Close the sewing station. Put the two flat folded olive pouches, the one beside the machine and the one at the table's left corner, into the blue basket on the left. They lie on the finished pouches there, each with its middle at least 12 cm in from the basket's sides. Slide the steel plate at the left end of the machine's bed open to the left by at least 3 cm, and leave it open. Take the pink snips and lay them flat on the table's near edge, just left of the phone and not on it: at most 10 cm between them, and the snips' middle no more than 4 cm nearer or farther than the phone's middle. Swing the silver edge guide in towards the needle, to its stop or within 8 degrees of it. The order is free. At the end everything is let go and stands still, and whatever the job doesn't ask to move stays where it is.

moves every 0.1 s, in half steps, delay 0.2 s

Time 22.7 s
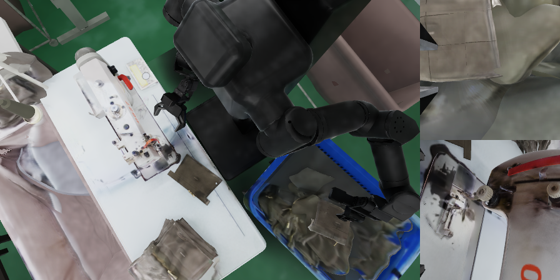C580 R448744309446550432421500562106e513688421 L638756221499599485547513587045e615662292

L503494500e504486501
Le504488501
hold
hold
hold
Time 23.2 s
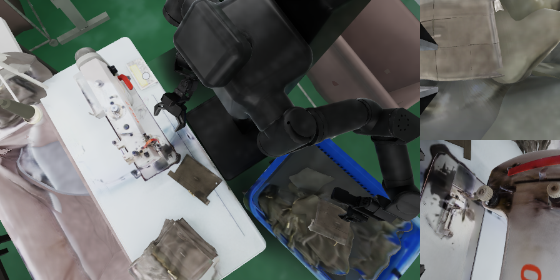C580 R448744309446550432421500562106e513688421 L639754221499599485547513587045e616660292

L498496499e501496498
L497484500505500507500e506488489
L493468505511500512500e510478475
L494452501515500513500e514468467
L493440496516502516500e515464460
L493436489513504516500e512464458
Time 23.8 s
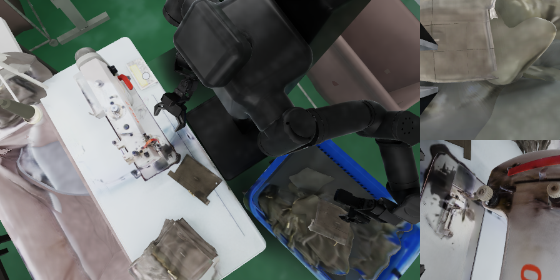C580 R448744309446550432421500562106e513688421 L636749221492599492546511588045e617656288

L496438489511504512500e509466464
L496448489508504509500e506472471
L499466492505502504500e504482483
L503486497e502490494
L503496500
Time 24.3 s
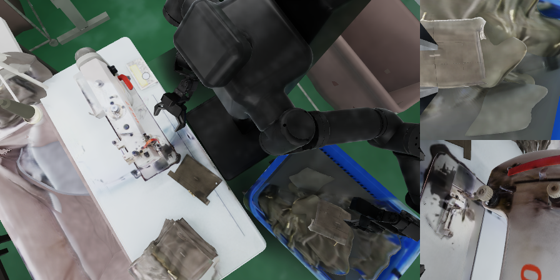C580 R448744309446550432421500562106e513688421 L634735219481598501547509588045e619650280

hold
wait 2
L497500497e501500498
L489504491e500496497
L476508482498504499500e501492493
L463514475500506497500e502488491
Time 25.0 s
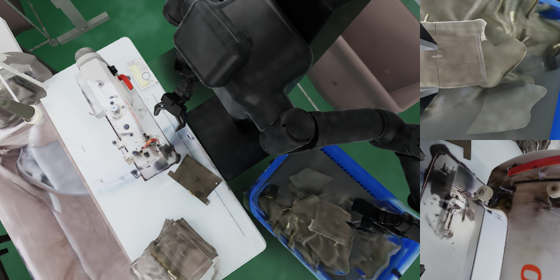C580 R448744309446550432421500562106e513688421 L633735218481598500547509588045e619648279

L450518472501508496500e502484488
L438524472498508496500e503480487
L424528476498510496500e501478486
L412534487501510496500e501476483
L399536497500512497500e501474480
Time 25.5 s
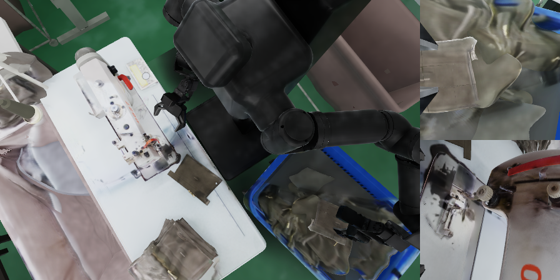C580 R448744309446550432421500562106e513688421 L622739210484599499551509586045e620645277

L390538513500512500500e501472480
L385540530500510500500e499472479
L382536546502510501500e499472479
L378532563500510503500e498472477
L384524575501508506500e497472479
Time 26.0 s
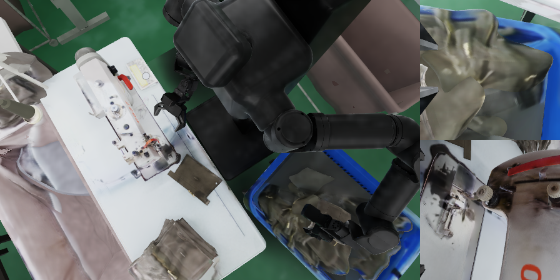C580 R448744309446550432421500562106e513688421 L592749212485599498558511581045e620638271

L387514591503506505500e497474479
L396504595503504505500e497476479
L403494599502502507500e495476481
L414486598503500505500e495478481
L424478595505500507500e495480481
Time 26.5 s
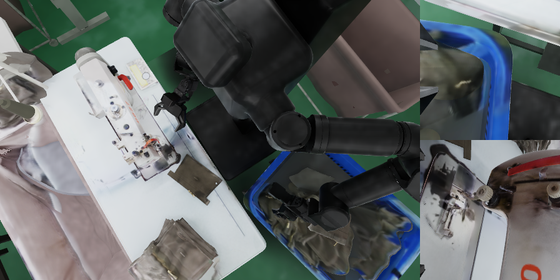C580 R448744309446550432421500562106e513688421 L567752229480598497560514579045e619632267

L433472587505498507500e494482482
L448468579505498504500e494484485
L457468565505498504500e495486488
L468472551503496503500e496490492
L478478536e498492493
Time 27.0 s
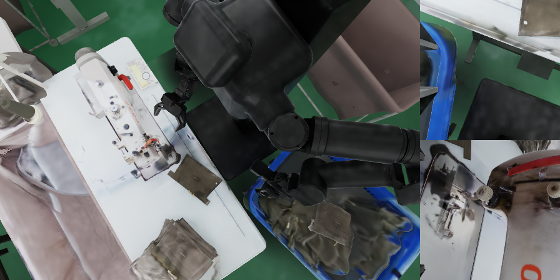C580 R448744309446550432421500562106e513688421 L549745251476597499557515581045e618628262

L487486523e498496496
L494496511e498498499
hold
hold
hold
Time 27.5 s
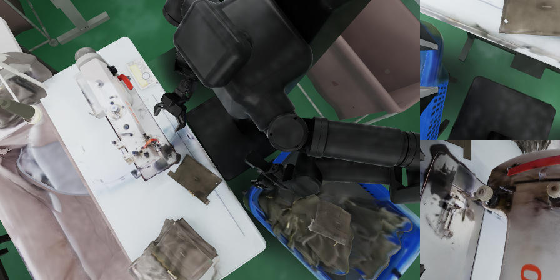C580 R448744309446550432421500562106e513688421 L546742256475597500556514582045e617627261

hold
L498500499e502502507
L500506497e506512515
L501512496498500499500e508526528
L498520496497500497500e511544537
L493526499498498496500e510562544
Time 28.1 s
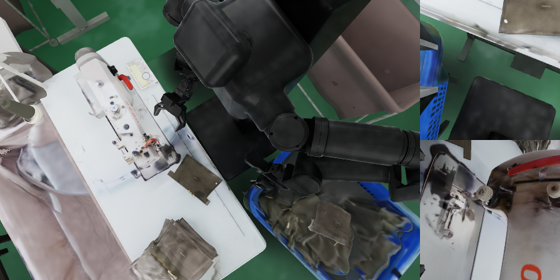C580 R448744309446550432421500562106e513688421 L546743256475597500556515581045e618629263

L485530503498498496500e508580550
L471532507498498496500e501594555
L455534514e491606555
L437532520e481614552
L422526526e468620549
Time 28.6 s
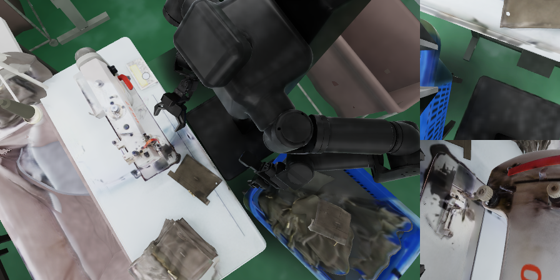C580 R448744309446550432421500562106e513688421 L543750256480598497557514581045e619646274

L408518530e454622543
L394510534505500507500e442620535
L387500537505502509500e435610529
L387488534502504510500e428600521
L391480535502504510500e428588516
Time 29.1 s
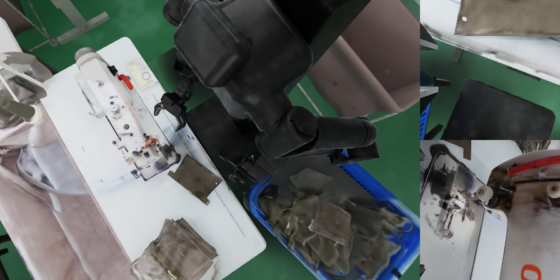C580 R448744309446550432421500562106e513688421 L522754262479598498557514581045e609674285

L401474532502504510500e430574510
L417474528501504508500e440558507
L438478522501504506500e452542505
L462486515e470524501
L482494506e487510500
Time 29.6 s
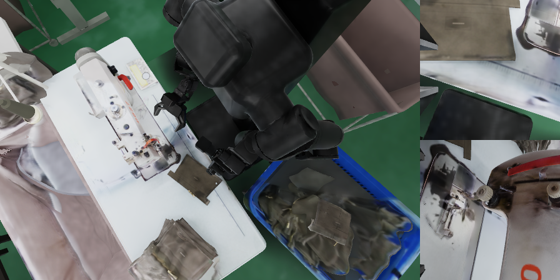C580 R448744309446550432421500562106e513688421 L498748270473596500559517579045e594693288

L495500503
hold
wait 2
L493508496
L485518493
L482522490
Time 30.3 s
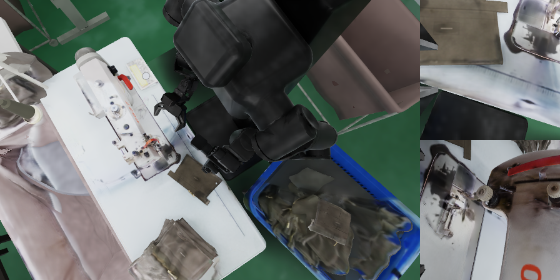C580 R448744309446550432421500562106e513688421 L496748271472596500559517579045e590696288

L482520488e486514470
L482520488499498502500e485514464
L485514490
L493516496
L498520499
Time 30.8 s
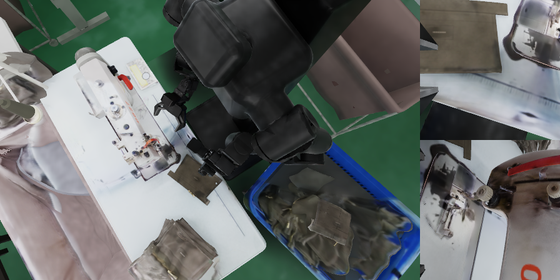C580 R448744309446550432421500562106e513688421 L492753268472596500558517579045e587699284

L501522498
L500520497e501500480
L501514498e499500479
L498510499
L500512500
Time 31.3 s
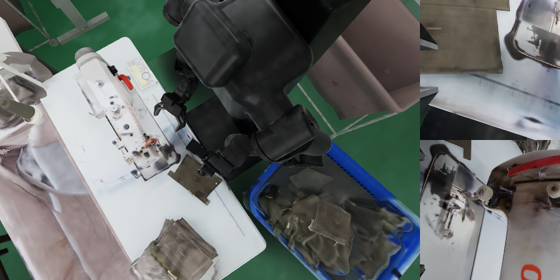C580 R448744309446550432421500562106e513688421 L491757268472596500558517579045e586700282

L500514500
L500510500
L501506498500500500460
L501502498500500500460
L501502498500500500468
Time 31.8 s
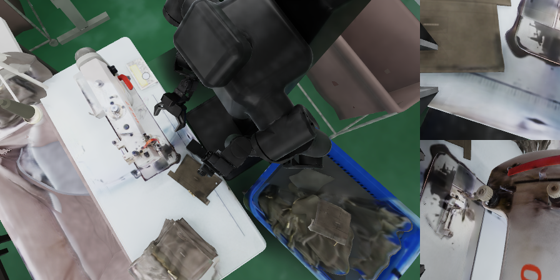C580 R448744309446550432421500562106e513688421 L491760268472596500558517579039e586700281

L502502501500502500487
L502504501501502498492
L503502500501500498492
L503502500500500500492
L502490501
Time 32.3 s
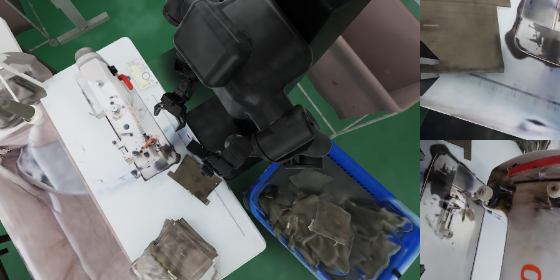C580 R448744309446550432421500562106e513688421 L491760268471596500559518579009e586700281

L502478501
L500468500e498502483
L497470500e497502482
L494480498
L494490498
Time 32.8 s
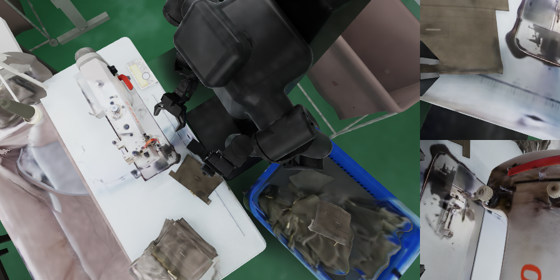C580 R448744309446550432421500562106e513688421 L492756268472596500559517579009e586699279

L496496499
L496496499
L496496499
L497496497
hold
hold
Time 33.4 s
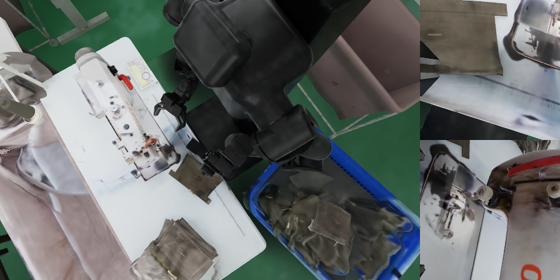C580 R448744309446550432421500562106e513688421 L491755268472596500559517579009e586700278

hold
L501500496e500500500
L506498487501498498492e503498497
L513498472503496497492e508494494
L522496458505494497492e513490490
L529490443505494497492e520486488
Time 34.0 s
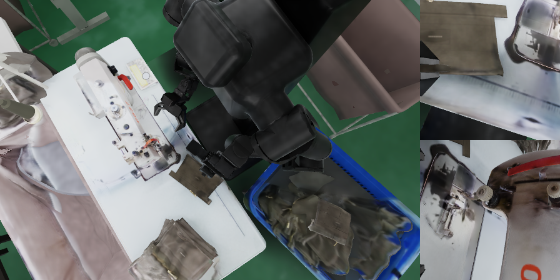C580 R448744309446550432421500562106e513688421 L492754265472596500558516580009e587699277

L533484431504492498492e524482486
L537476424503492500492e526480485
L540468419503492500492e528476482
L540458417502494501492e529474480
L540448417500496503492e531472481
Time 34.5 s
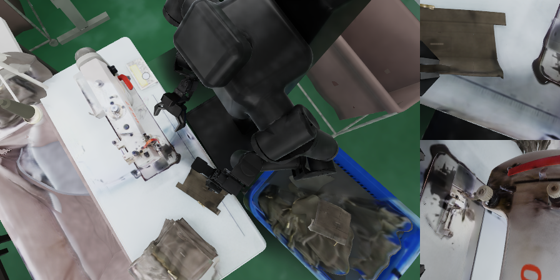C580 R448744309446550432421500562106e513688421 L500750250473596504553511584009e592695274

L542438421497496503492e531468481
L542432423496498505492e531466481
L537426432496502505492e531466481
L537424440493504505492e528466482
L532424449492506504492e527466483
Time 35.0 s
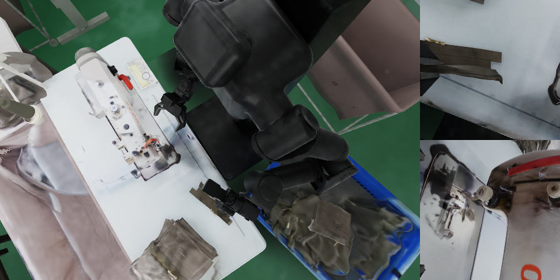C580 R448744309446550432421500562106e513688421 L508736234470595505552512585009e598688269

L529426459493506502492e524468483
L522430467492508504492e520470485
L520440475490508502492e518472491
L517452483493506499492e515478491
L512464492497506500492e511484493
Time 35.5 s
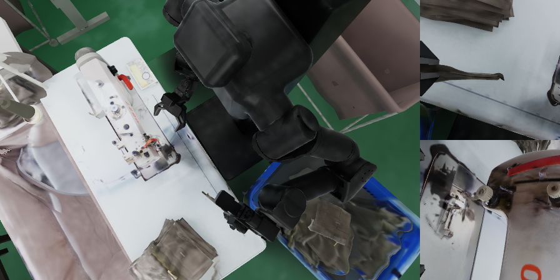C580 R448744309446550432421500562106e513688421 L515718224466594502556519581009e604681265

L507478495e507490498
L505492497e504494501
hold
hold
hold
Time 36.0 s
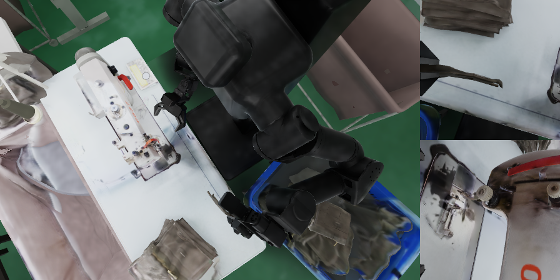C580 R448744309446550432421500562106e513688421 L517712222466594501558520579009e606678264

hold
hold
L509506492498500499492e505496504
L536522475498496493492e511488512
L575542453498492483492e519476521
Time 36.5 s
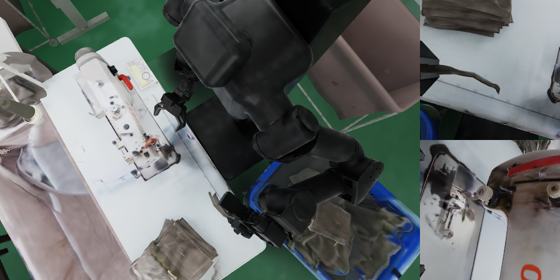C580 R448744309446550432421500562106e513688421 L517712222466594501559521578009e606677265

L615556436501488477492e527466530
L652560428500486474492e532454537
L687556431500484472492e535444542
L706540442499484470492e533436542
L713522455500484472492e529434540
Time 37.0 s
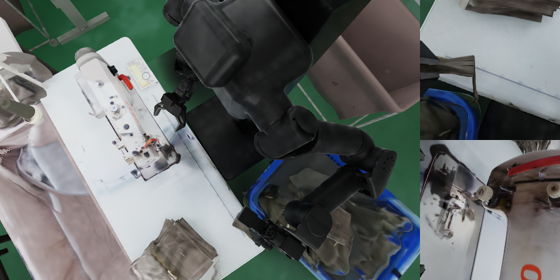C580 R448744309446550432421500562106e513688421 L542723208482598498557512581009e612670270

L706504470500484474492e523436535
L681488481499486479492e517444530
L643482490500490484492e512454523
L588484497499494489492e507470514
L537492499499496494492e502488507
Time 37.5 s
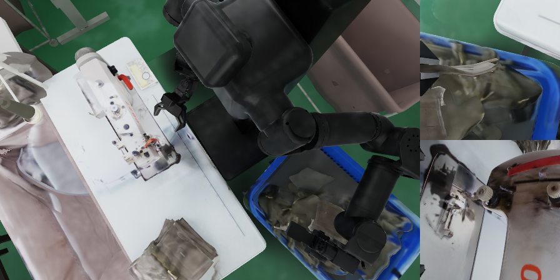C580 R448744309446550432421500562106e513688421 L592725199504600497549501587009e618655279

L510500500
L504502501
hold
hold
hold
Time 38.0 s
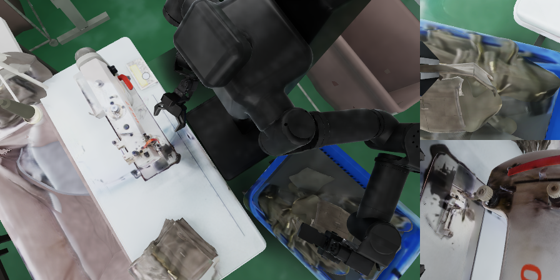C580 R448744309446550432421500562106e513688421 L597724199506600497548500588009e619652280

hold
L502506501e500498503
L505520507499500502492e502494504
L510540513e502486507
L518560528499500502492e504478511
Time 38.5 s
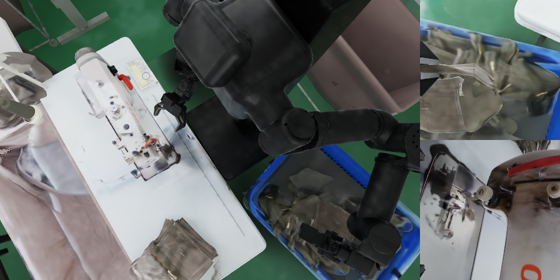C580 R448744309446550432421500562106e513688421 L597725199506600496547501588009e619652280

L525574539497502500492e504472514
L534582556497502500492e504468517
L539584569499500502492e504464517
L548582583499500502492e503460518
L552576594499500502492e503458518
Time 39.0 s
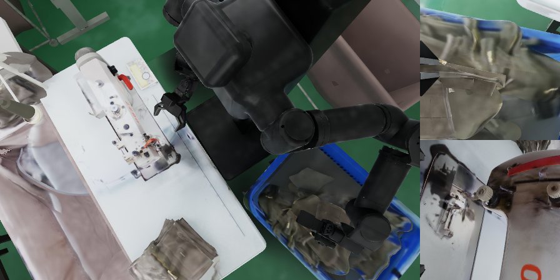C580 R448744309446550432421500562106e513688421 L602741206503599490548507587009e620646283

L554566607500498503492e500456518
L556554608499498502492e499456517
L556540608500500500492e497458516
L551528602500498500492e497462513
L541516586e498468512
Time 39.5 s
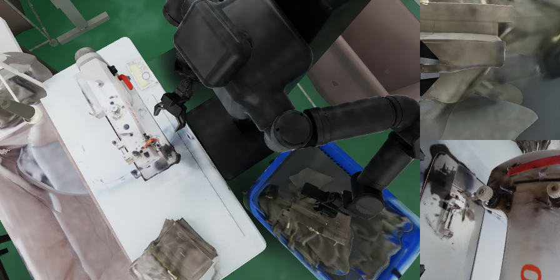C580 R448744309446550432421500562106e513688421 L615758230500599485548513587009e620635288

L532510568500500500492e498476509
L520504542e498484506
L511502522e499492502
L502500507
hold
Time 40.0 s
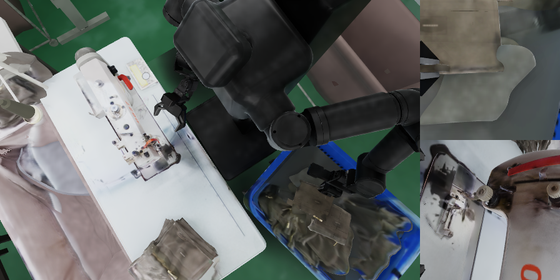C580 R448744309446550432421500562106e513688421 L621761244500599484547514587009e619630290

hold
hold
hold
L499500502500500500537
L499500502500500500537
L500500500500500500530
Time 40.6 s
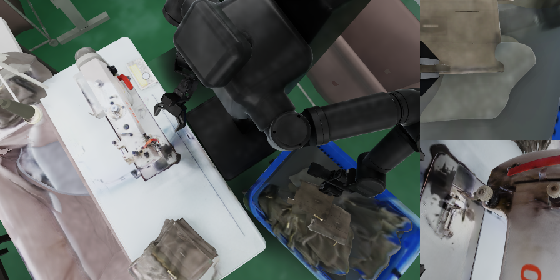C580 R448744309446550432421500562106e513688421 L621761244500599484547514587015e619630290

L501500498500500500510
hold
hold
hold
hold
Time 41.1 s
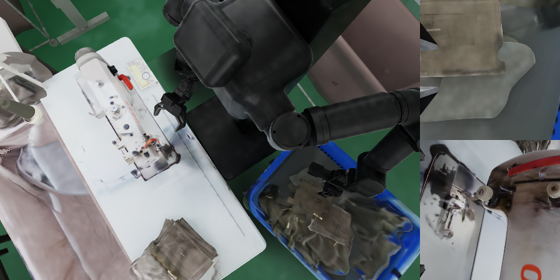C580 R448744309446550432421500562106e513688421 L621761244500599484547514587045e619629290

L498488499
L498476499
L500468500
L502472501
L502484501e499478489
L500494500e500488487
hold
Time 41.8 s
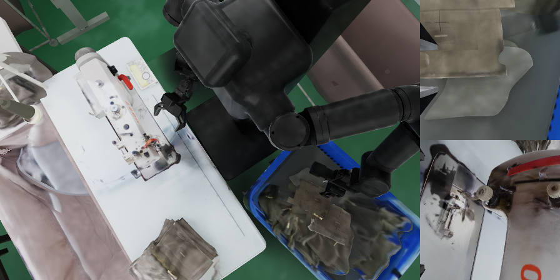C580 R448744309446550432421500562106e513688421 L621755244499599484547515587045e619625290

hold
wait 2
L500496500502500501500e500496497
L497482497506502505500e499486489
L492464491511508509500e498472475
L487444481514512511500e495460462
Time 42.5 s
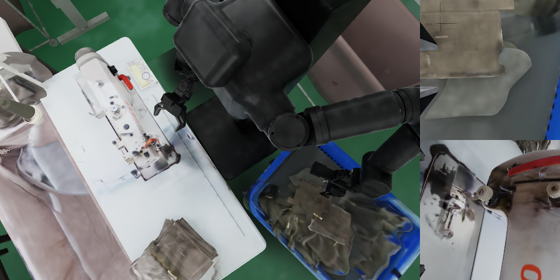C580 R448744309446550432421500562106e513688421 L620754244497599486547513587045e618622287

L477428478519516515500e490450453
L466416475519520518500e486448447
L455408473518522520500e482448444
L447406477519522521500e479450444
L445412478518522520500e479458447
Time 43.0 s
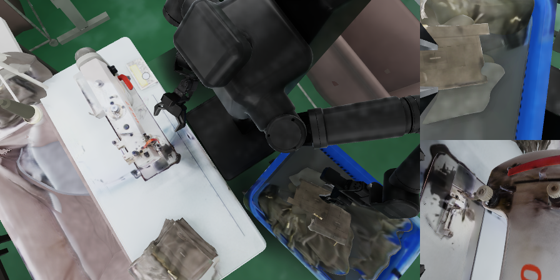C580 R448744309446550432421500562106e513688421 L612738241482598502556509582045e617613278

L450422482513520519500e480466455
L459440490511518515500e482474465
L477462494506512508500e489486478
L491484495e495494491
L500496497
